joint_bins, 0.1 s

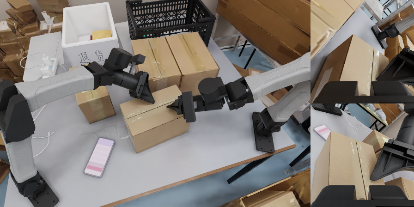R joints 17 84 54 4 13 -35, 128 -71 185, 36 83 -42, 80 -4 60, 0. L joints -3 115 97 -23 36 -25, 167 -8 186, -18 -83 -53, -70 -27 66, 0. Camera -248 83 766, 56 -14 -81, -25 -97 0

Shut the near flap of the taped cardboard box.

127 128 128 128 127 127 0 129 131 132 126 129 129 0
